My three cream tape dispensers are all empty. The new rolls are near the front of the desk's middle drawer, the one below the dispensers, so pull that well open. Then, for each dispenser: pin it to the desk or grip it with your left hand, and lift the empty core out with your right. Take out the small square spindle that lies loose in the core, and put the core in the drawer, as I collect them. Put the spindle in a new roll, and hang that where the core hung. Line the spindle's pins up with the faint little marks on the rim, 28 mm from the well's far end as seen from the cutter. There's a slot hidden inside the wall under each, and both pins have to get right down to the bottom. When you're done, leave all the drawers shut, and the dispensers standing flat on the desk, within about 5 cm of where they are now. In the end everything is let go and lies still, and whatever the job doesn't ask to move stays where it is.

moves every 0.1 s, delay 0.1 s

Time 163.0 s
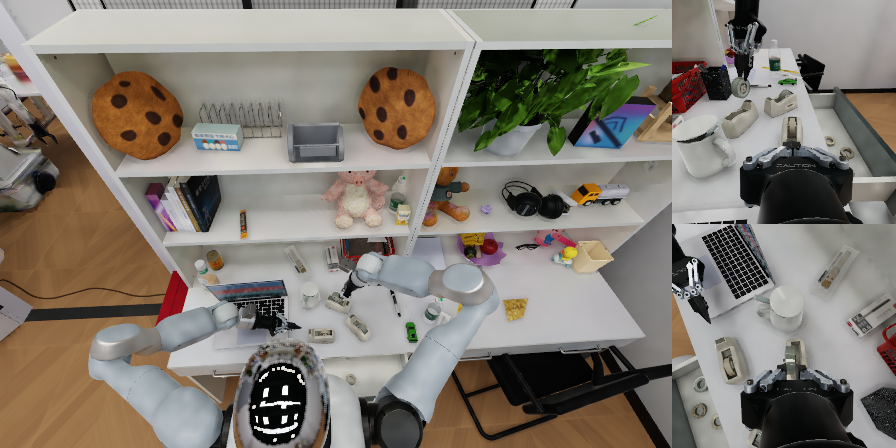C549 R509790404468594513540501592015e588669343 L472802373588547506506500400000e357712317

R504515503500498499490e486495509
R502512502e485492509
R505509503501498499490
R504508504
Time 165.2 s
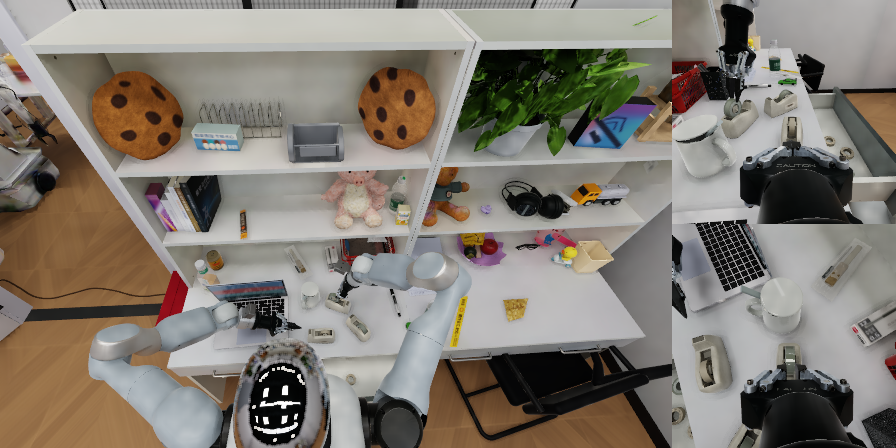C549 R505803409468594512534500594015e573669353 L472802373588547506506500400000e357712317

R501507499
R500508500
R500508500
R500508500
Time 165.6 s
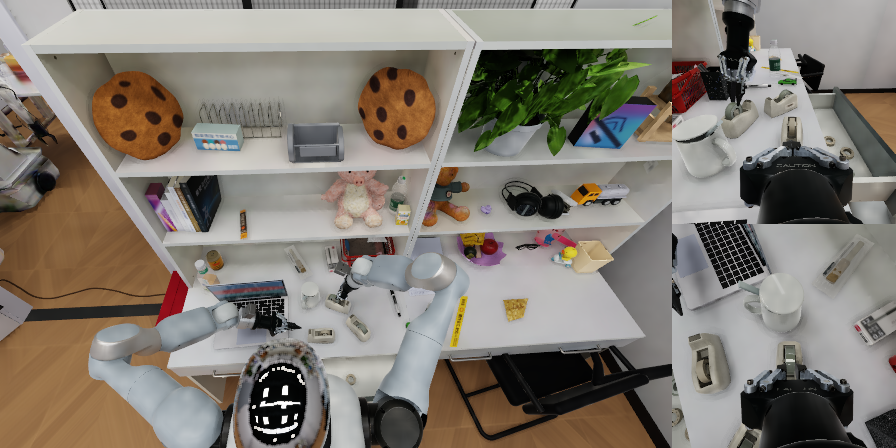C549 R505806409468594512535500594015e573671354 L472802373588547506506500400000e357712317

R501508500
R501509499
R501506500
R500504500
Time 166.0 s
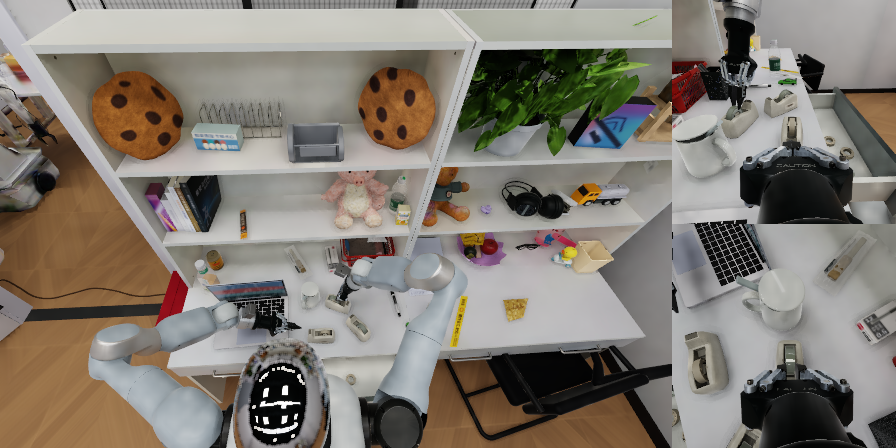C549 R505808409468594512535500594015e572672354 L472802373588547506506500400000e357712317

hold
hold
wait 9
R500499500500500500514
R500499500500500500512
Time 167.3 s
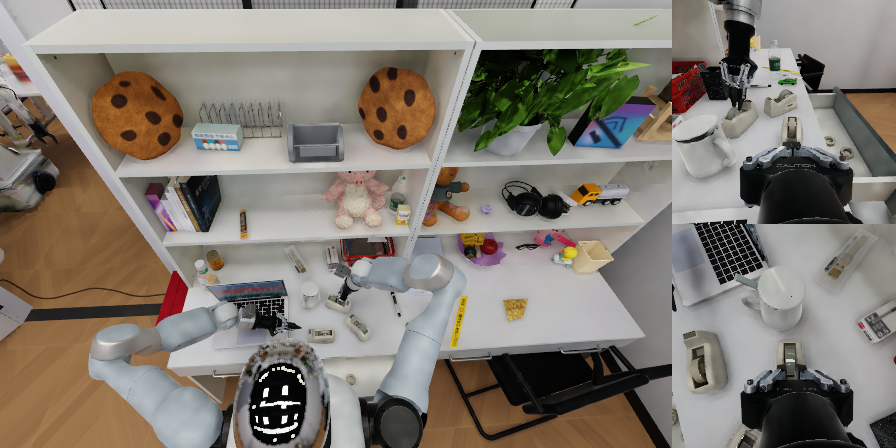C549 R505809409468594512535500594015e572673355 L472802373588547506506500400000e357712317

R500500500500500500510
hold
hold
hold
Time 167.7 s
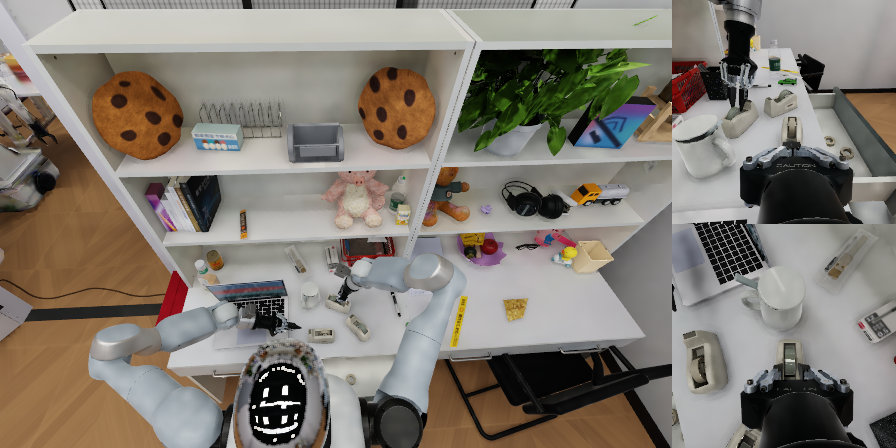C549 R505809409468594512535500594025e573672354 L472802373588547506506500400000e357712317

hold
R504487498
R509474497
R509469486500497498500
R506473474499494497500
R498485463498491497500
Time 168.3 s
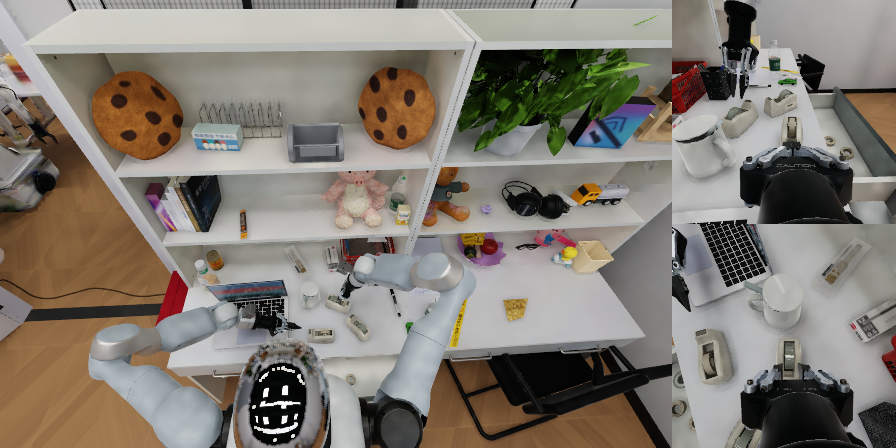C549 R508800406469594512532499595025e575666351 L472802373588547506506500400000e357712317

R495496461499491496500
R494502464498492496500
R493501464498491496500
R494501466499491496500
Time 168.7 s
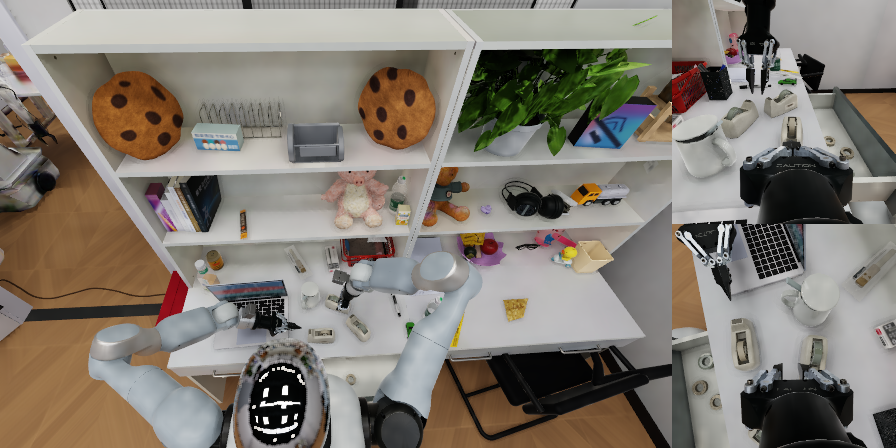C549 R506798393473596507520499598025e575660348 L472802373588547506506500400000e357712317

R494501467499491497500
R497501479499495498500e489489500
R498501484499496498500e487489501
R499501484499496497500
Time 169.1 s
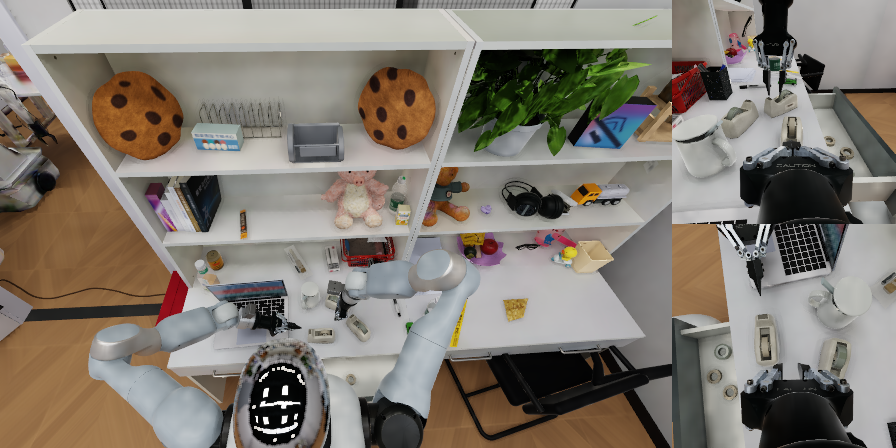C549 R504798383475597504510499599025e572657347 L472802373588547506506500400000e357712317

R498501483499496498500
R499500486499497498500
R499500488499497499500
R499500490500497499500
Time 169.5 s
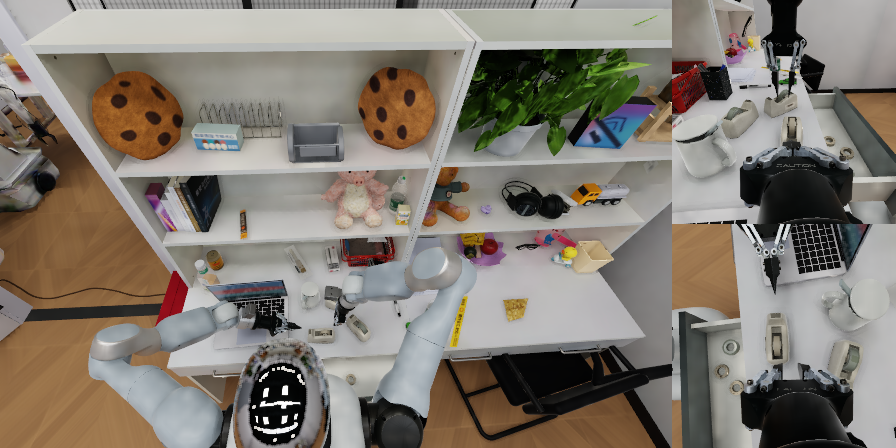C549 R503798378478597502505499600025e570655347 L472802373588547506506500400000e357712317

R499500491e491493500
R499500491500498499500e490492500
R500501491499498498500
R500501493
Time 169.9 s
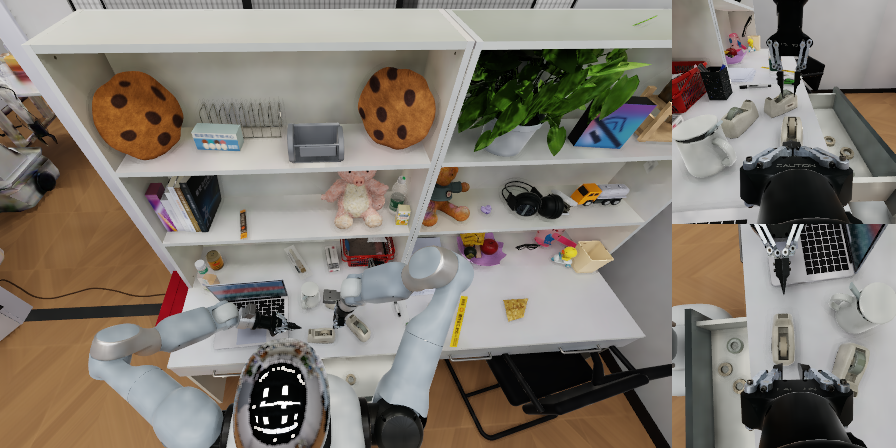C549 R502798375479598501502499600025e567653347 L472802373588547506506500400000e357712317

R501500496
R501500497
R501500498
R501500498
R501500498
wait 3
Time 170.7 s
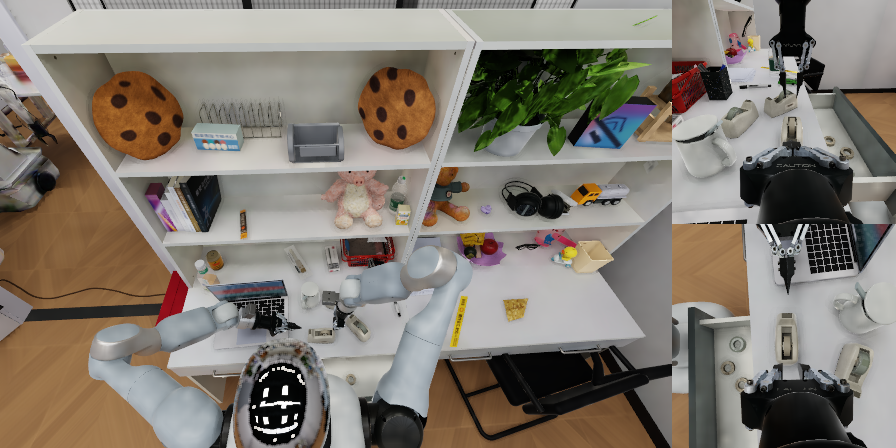C549 R502798373479598501502500600025e566653348 L472802373588547506506500400000e357712318

hold
R494507499500499500505 L511505499
R489513499500499500505 L520509498
R488513499 L520509496
R489512501 L512508498
R489512502 L508508499
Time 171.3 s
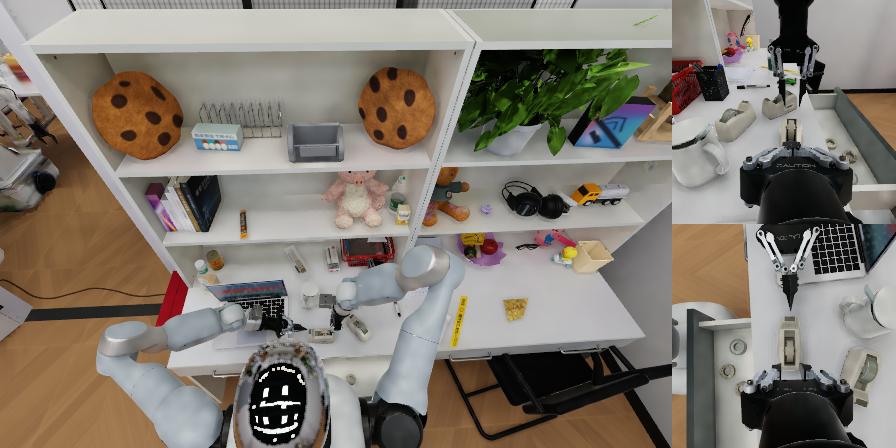C549 R499802372480598500501500600030e564655351 L477804373588547506506500400000e360714321

R490511501 L506508499
R492508502 L505507500
R495505502 L503504500
R497505502 L501504500
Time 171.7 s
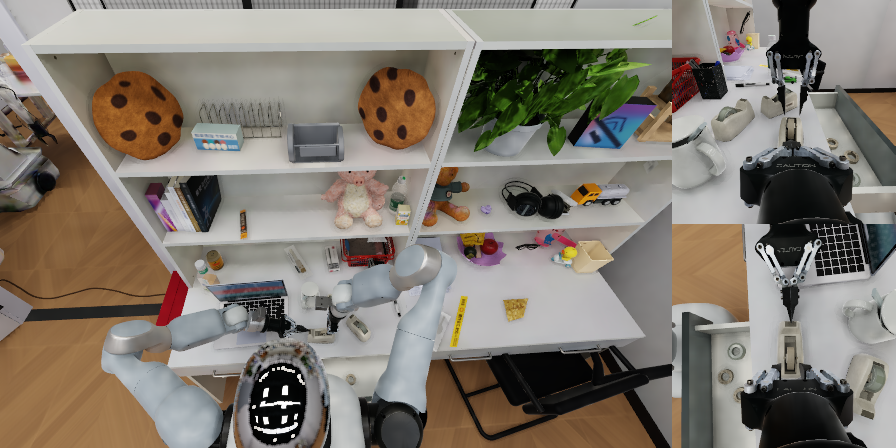C549 R496806372480598500501500600030e561658353 L480807373588547506506500400000e361716322

R497506502 L500506500
R496507501 L500508500
R496506502 L500506500
R497505502 L500504500
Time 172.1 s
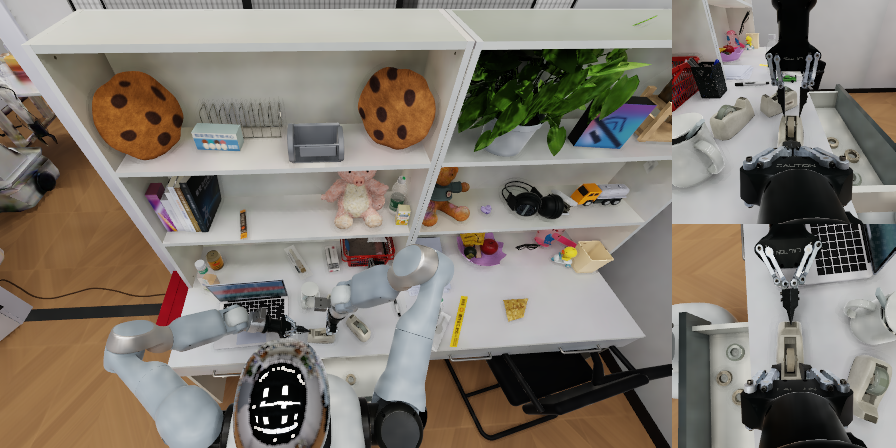C549 R495808372480598500501500600030e560660354 L480808373588547506506500400000e362716323

R498505502 L499504500
R498503502501500501470 L499504499
R498501502501500500470 L499504499
R498500501500500500480 L499504499
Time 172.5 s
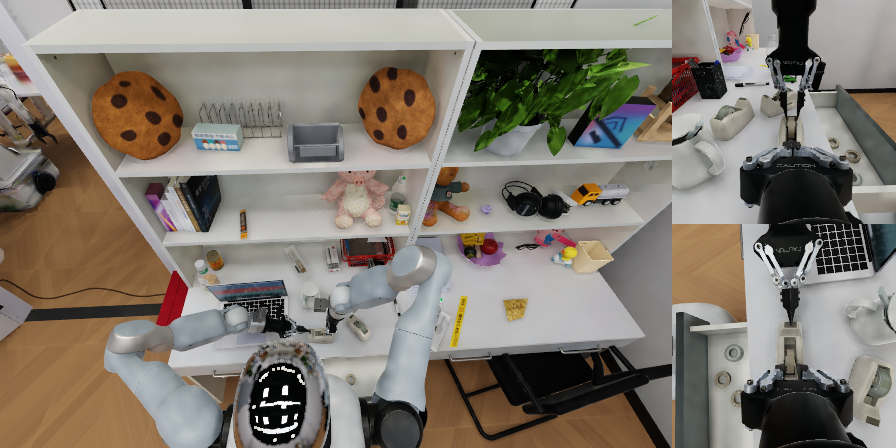C549 R495809372480598501501500600016e560661355 L480808373588546506506501400000e362717323

R498500500500500500490 L499504499
R499500501500500501490 L499504499
R499501501500500500490 L499504499
L499504499
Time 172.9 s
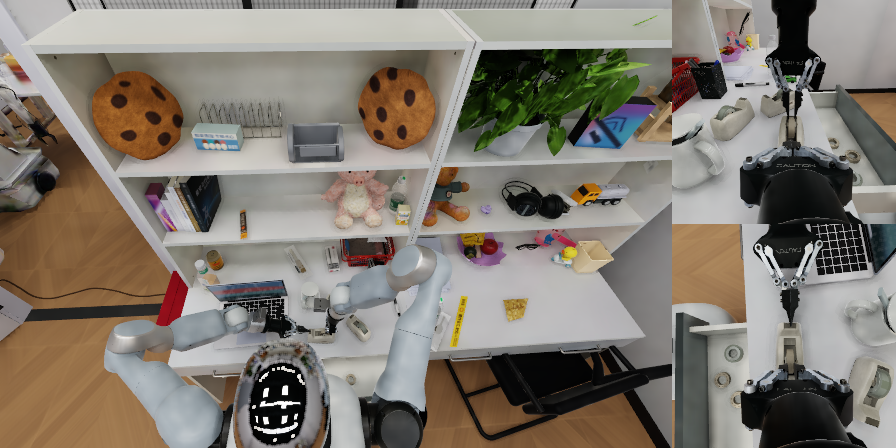C549 R495809373479598501501500600011e559661355 L480808373588546506506501400000e362717323

L499504499
L499504499
L499504499
L499504499
L499504499
L499504499
L499504499
L499504499
L499504499
L499504499
L499504499
L499504499
R500497500 L499504499
R500494500 L499504499
R500490500 L499504499
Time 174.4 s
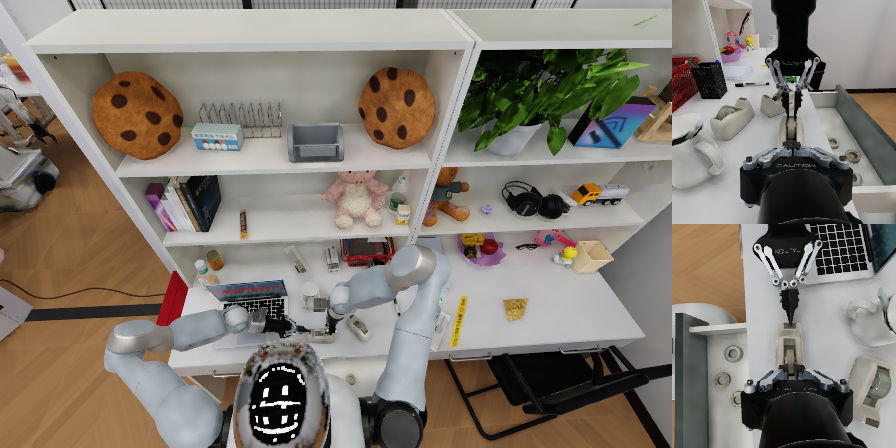C549 R495809373480598500501500600011e559661355 L480808373588546506506501400000e362717323

R500488500 L499504499
R499484500 L499504499
R499480499 L499504499
R500473500501508501490 L499504499
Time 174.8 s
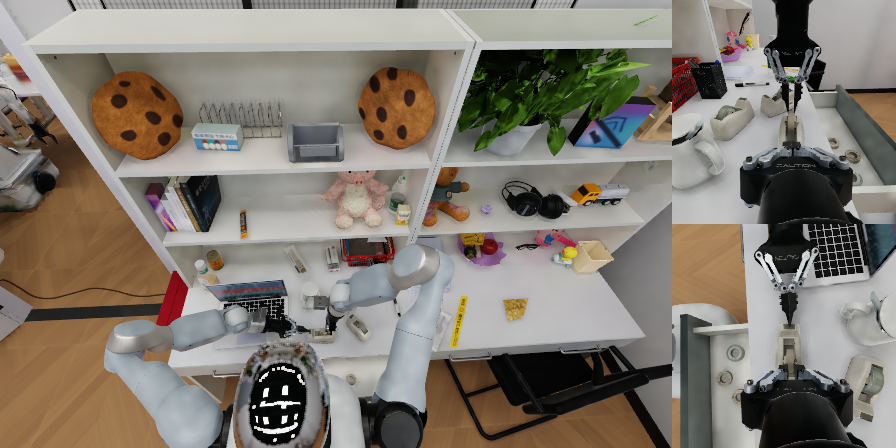C549 R495804373480598500501500600011e561658353 L480808373588546506506501400000e362717323

R502469500502515502490 L499504499
R505470499502517502490 L496498499
R506473497502518502490e508476480 L493491499
R506481498502518502490e500478484 L492485500
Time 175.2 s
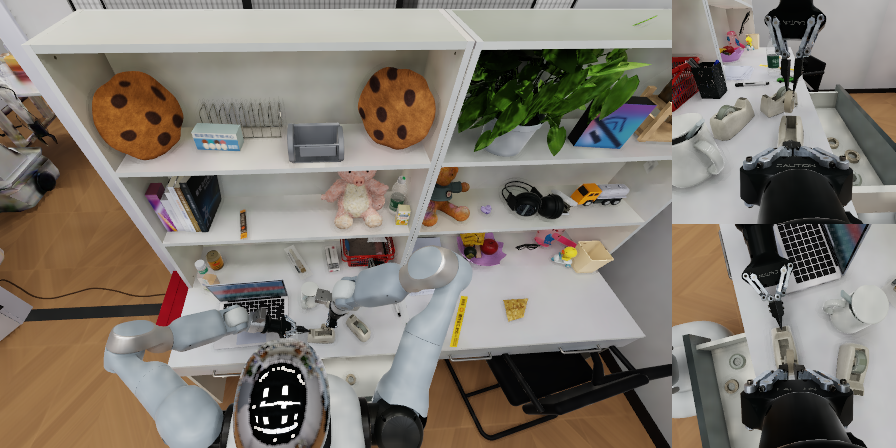C549 R496794373479597506523499597011e567652347 L479808372588547506506500400000e361716322

R507488498502517500490 L495481502
R507493497501518500490 L501481501500502497514
R506492497501518501490 L506481501500502496511
R505492497502517502490e502491491 L511484503501502496509
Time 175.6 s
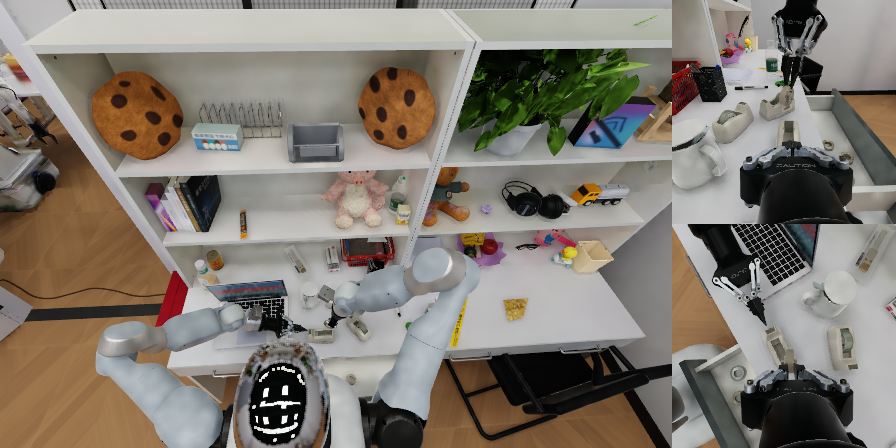C549 R499789373481597514548497587011e568646343 L478803372589546504505499400005e359714320

R505492497502517502490e500490492 L514484502501503495500
R508494496502517501490 L516485502500503494500
R508494497502518501490 L514487503500502495500e504508503
R507493496502518501490 L514488501500502495500e504509503
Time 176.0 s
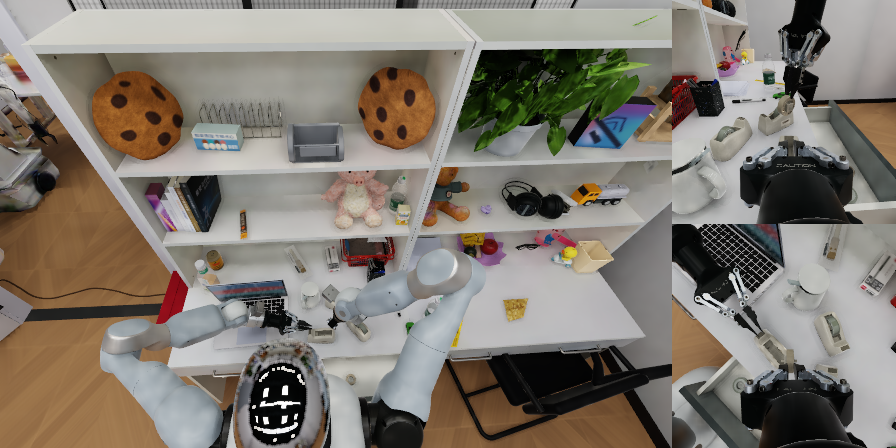C549 R502787373483596522570496572011e569644340 L483797372592540501502499400011e361714322

R506492497502517502490 L515487501500502495500
R505493497502517502490 L515487502500503495500
R506493498502518502490 L515487501500503495500
R505493497501518502490e513507498 L515487502501502495500
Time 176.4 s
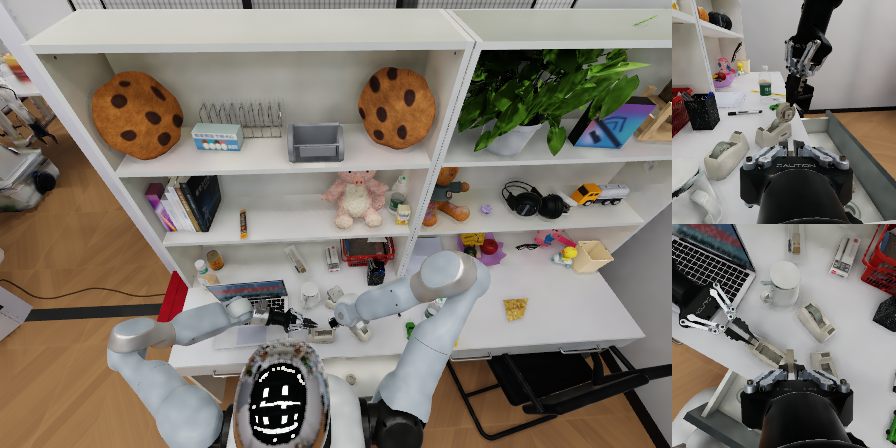C549 R505785372488595528586496550011e572644339 L488793373594534498498499400011e363717324

R506492498501518501490e517511499 L515487501500502495500
R504493497502517502490 L515488501500503495500
R504494496502517502490 L515489501500503495500
R506495495501518502490e517519502 L516490501500501497500
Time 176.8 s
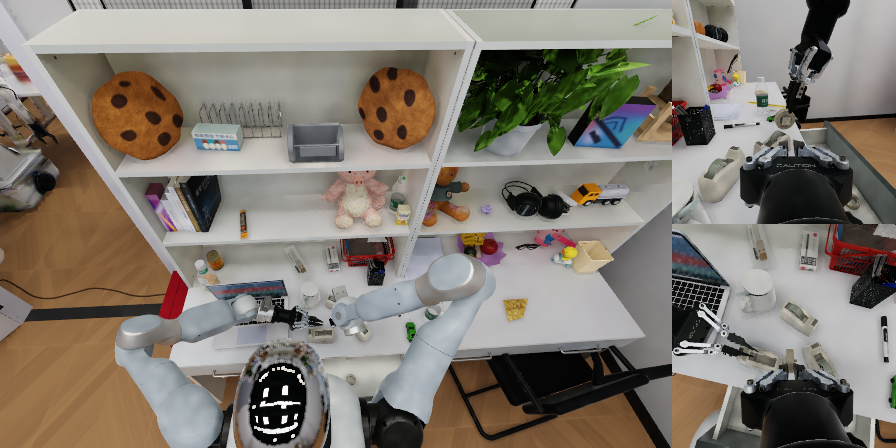C549 R509782372494594533597497525011e576647339 L494788373596528494494499400011e366719327

R505494497501518502490e522525503 L516491500e504506502
R502495496501516503490 L516491498e504506502
R502495497501513502490 L515492498
R502496496501511501490e520532504 L512494499
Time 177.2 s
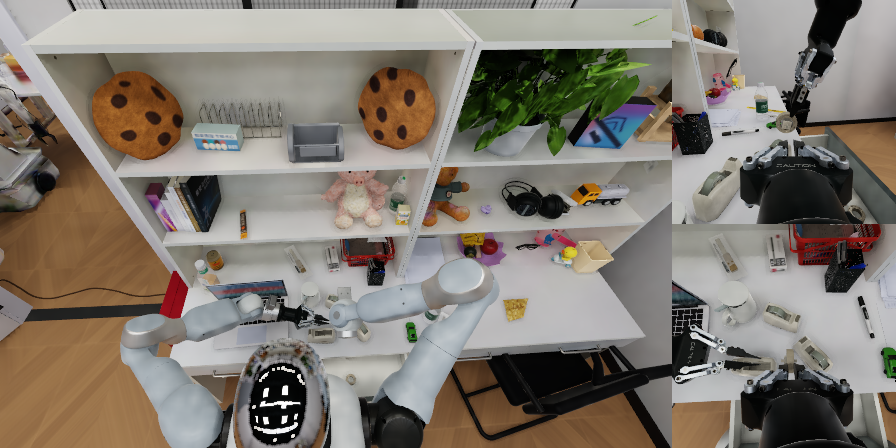C549 R512780372501594535600498501011e582655340 L500786373596526494494499400011e368720329

R499498497501506501490e515526503 L507496499
R496499498 L506496500
R498499499 L507496500
Re512519499 L509495500
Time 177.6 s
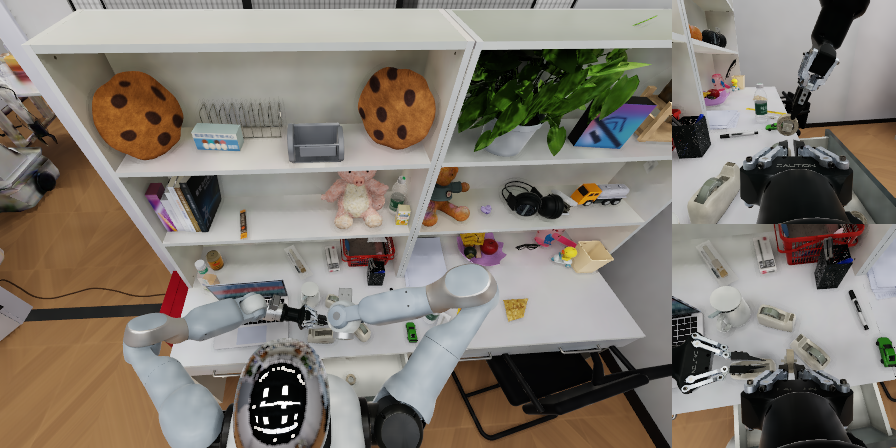C549 R512780371503593536600499493011e587664341 L502785372596526494494499400011e369721330

Re515525499 L509495500
R498500498 L508494500
L505495501
L502496501
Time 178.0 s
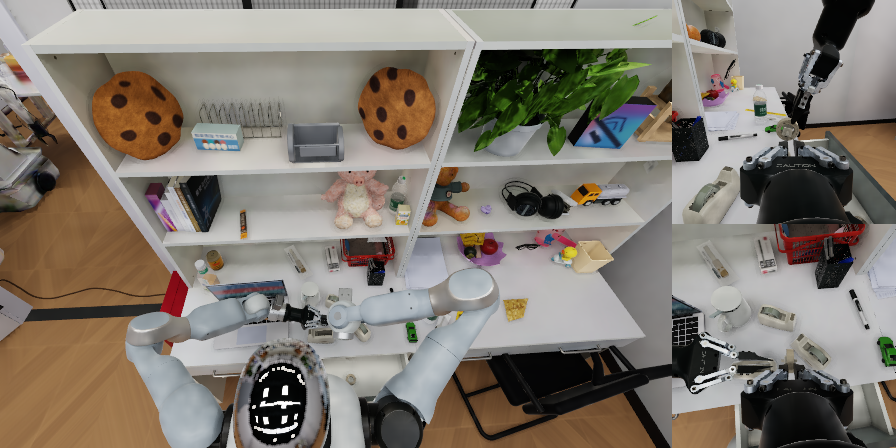C549 R512779371503593535600500493011e590669341 L505785372596526494494499400011e370721331

L501497501
L501497502
L501497502
L501497502
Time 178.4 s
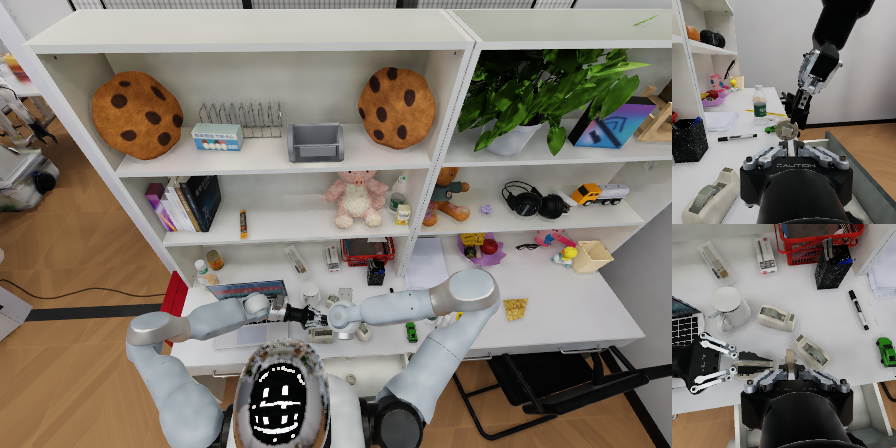C549 R512779371503593536600499493011e591669341 L505784372596526494494499400011e370721331

L501498501
hold
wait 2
L507499501
L513499502
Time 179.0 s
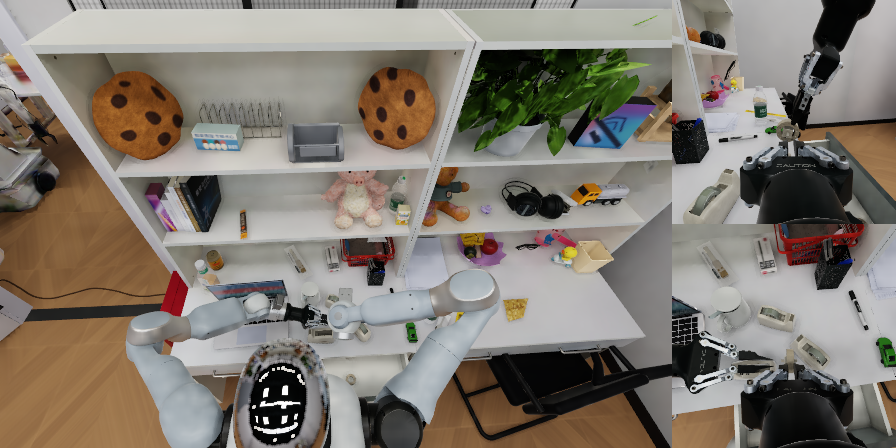C549 R512779371503593536600499493011e591670341 L506784372596526494494499400011e370721331

L513499501
L509500500
L504501500500500500489
L502501500500500500489
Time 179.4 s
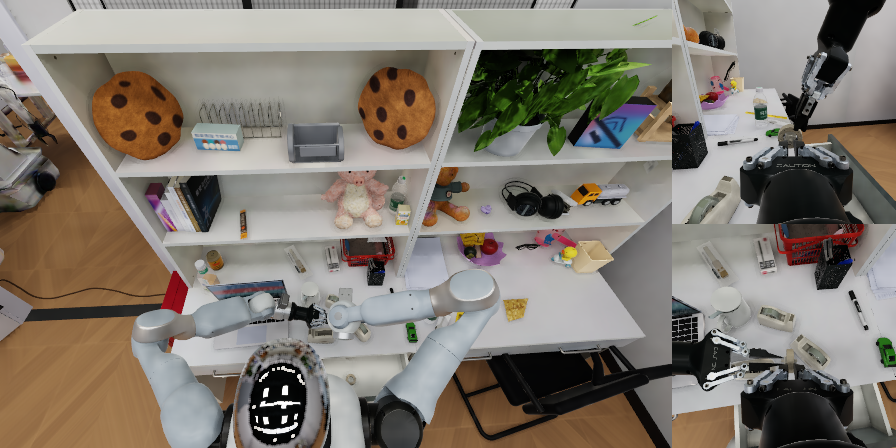C549 R512779371503593536600499493011e591670341 L510783373596526494494500400008e372722333

L500501500500500500495
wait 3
L496501500
L492501501
L489501501
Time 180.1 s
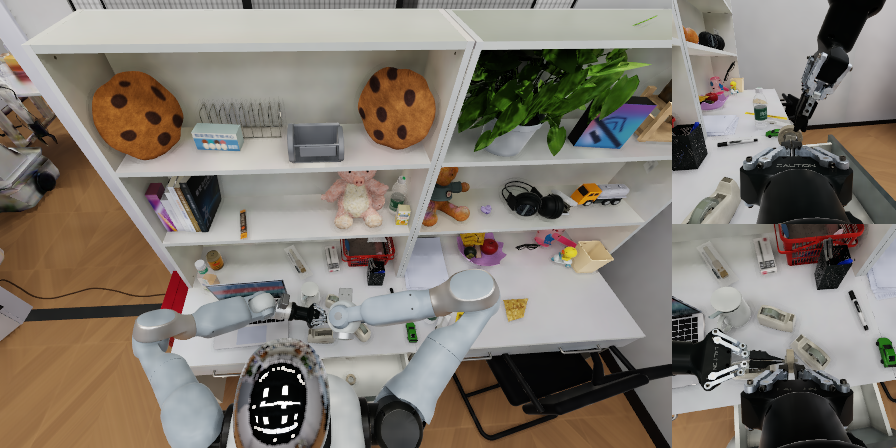C549 R512779371503593536600499493011e591670341 L510783373596526494494500400004e372722333

L490500501
L491500501
L493501501
L493500501
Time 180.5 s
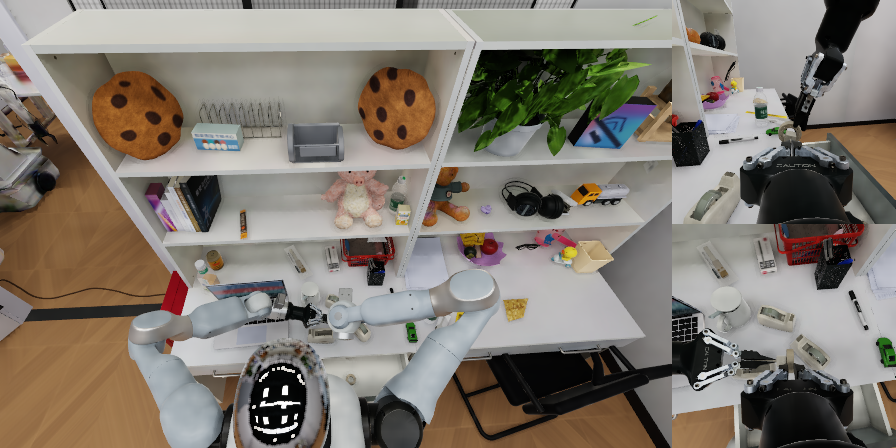C549 R512779371503593536600499493011e591670341 L506783373596526494494500400004e371721332

L493498501
L495498501
L498499500e498503496
Le499504497
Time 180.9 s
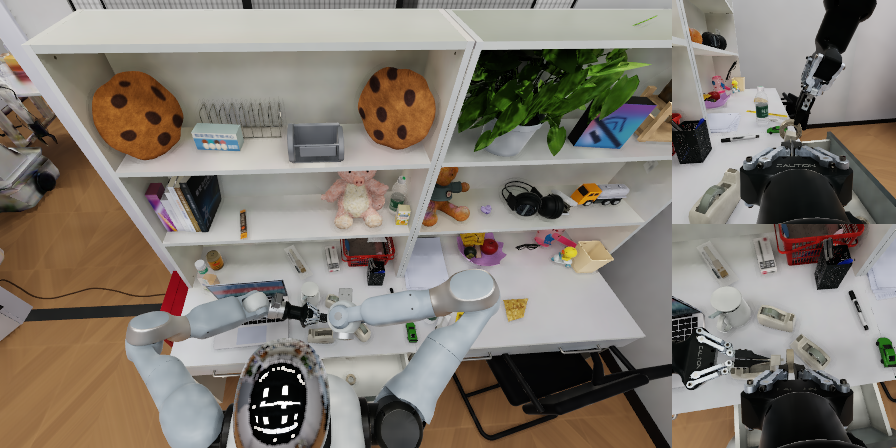C549 R512779371503593536600499493011e591670341 L504783374596526494494500400004e370721331

hold
L499501498
L499501498
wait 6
R509506492499499504490
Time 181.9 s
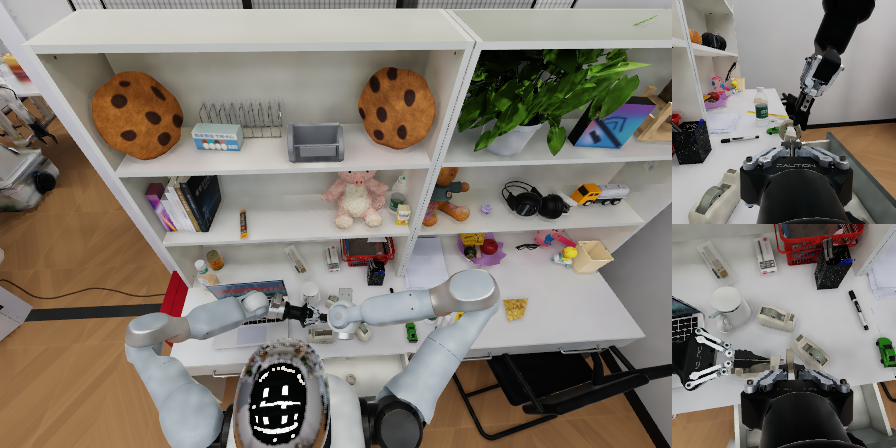C549 R512779371503593536600499493011e592670340 L504783373596526494494500400004e369722330

R518513485499498507490
R513522475497498509490
R500526471497497512490e533532467
R496524472497496511490e528532471
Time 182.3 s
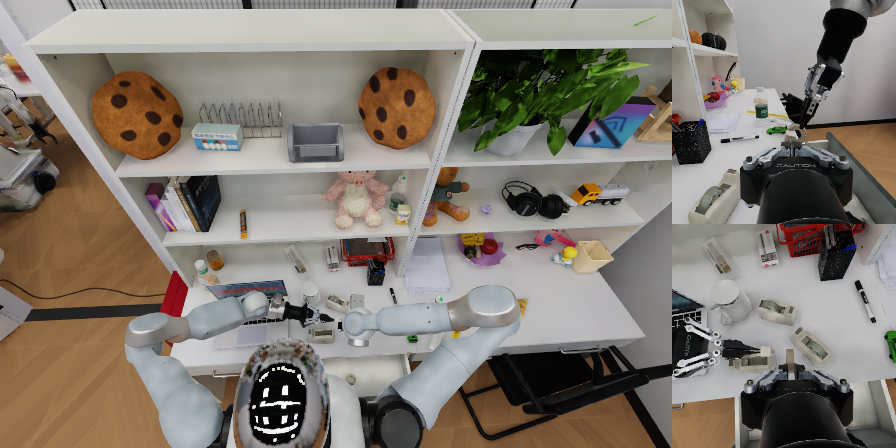C549 R515784366491593535599511497011e603676330 L504783373596526494494500400004e369722330

R496526470496497511490
R494526471496496512490
R497525472496497510490
R497525473496498510490
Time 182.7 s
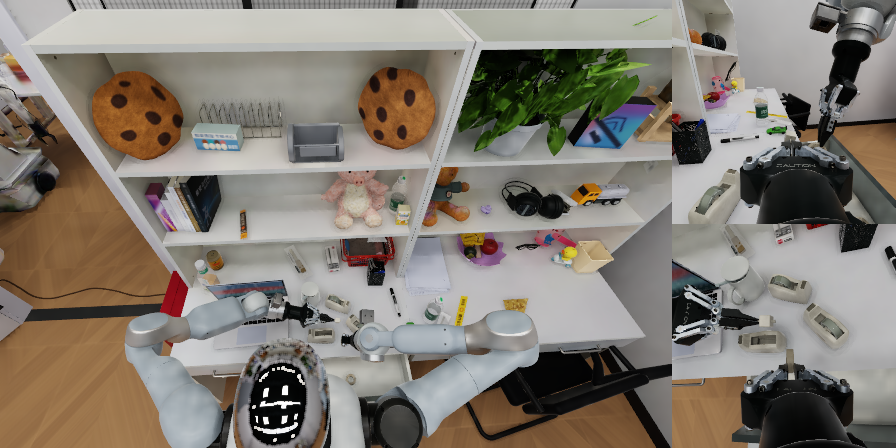C549 R513793357474591531596527502011e613686318 L504783373596526494494500400004e369722330

R494528471496497512490
R497527474496497511490
R499530479497498509490
R498533482497498509490
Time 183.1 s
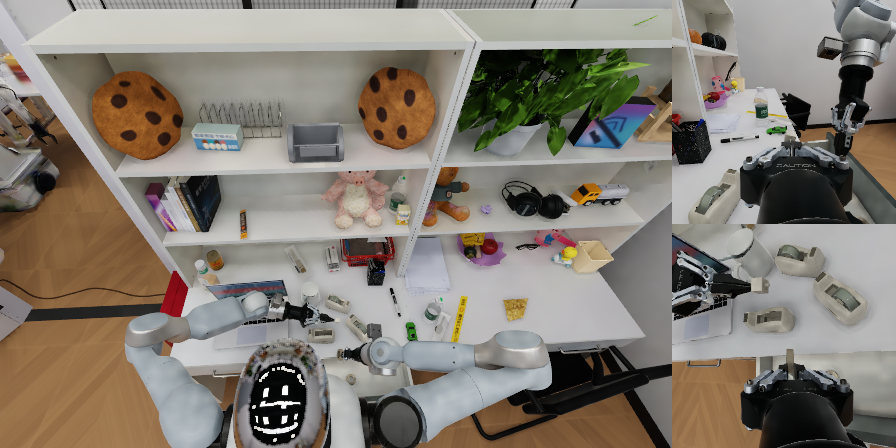C549 R510803347458587526590543506011e618692309 L504783373596526494494500400004e369722330

R500531484497498507490
R502533491498500503490
R499537494
R497539494e479509548
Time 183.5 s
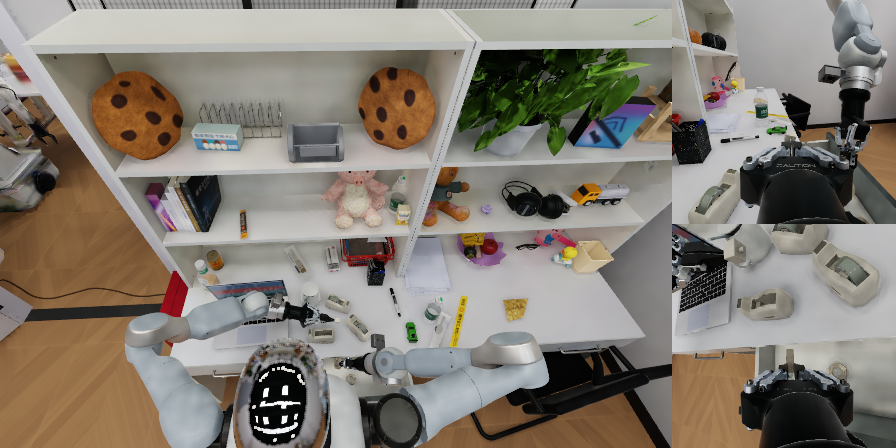C549 R509814343450583523586551506011e616696312 L504783373596526494494500400003e369722330

R497539496e476510549
R499539497
R501536498
R500525499e480508528
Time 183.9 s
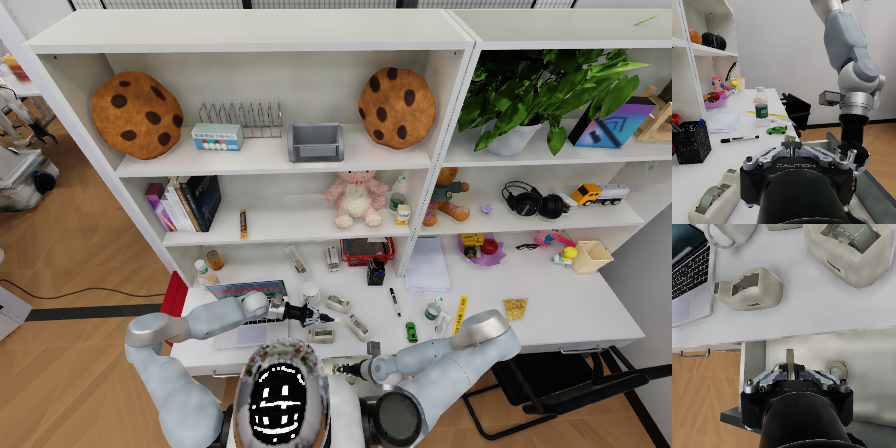C549 R507829342450583522586550506011e608701328 L504783373596526494494500400003e369722330

R500520502e478504529
R501519501
R503518502
R501514500e484503518
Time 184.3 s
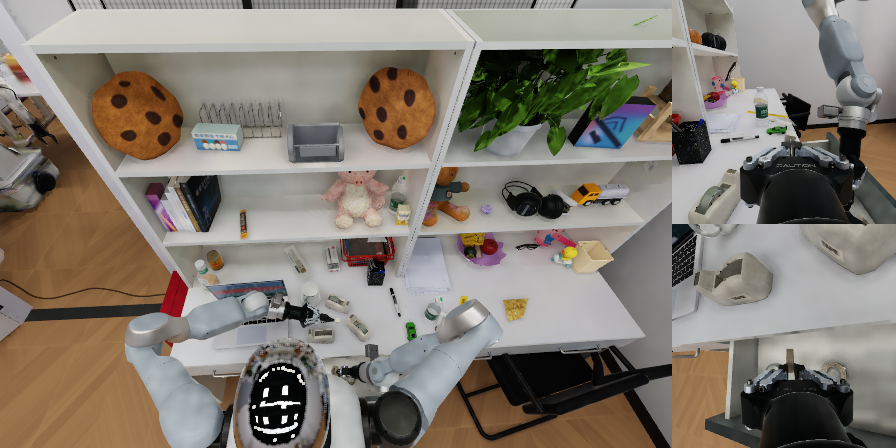C549 R506836342450584522586550506011e601704337 L504783373596526494494500400003e369722330

R500511502e481500521
R502510501
R503509502
R501509501e487502512
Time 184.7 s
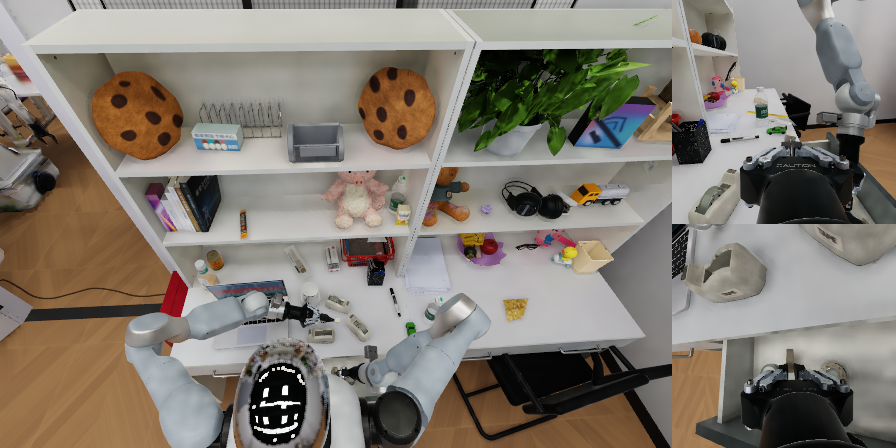C549 R506840343450584522586550506011e595705342 L504783373596526494494500400003e369722330

R500509501e484501515
R502507500
R503504501501500499525
R502502501500500499525
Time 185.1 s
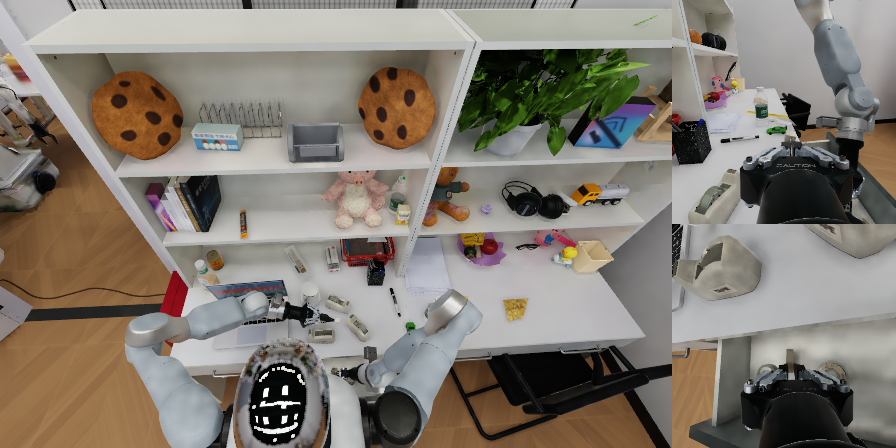C549 R506843343450584522586550506012e591706345 L504783373596526494494500400003e369722330

R501502499500499499521
R501501500500500500506
hold
R502501500
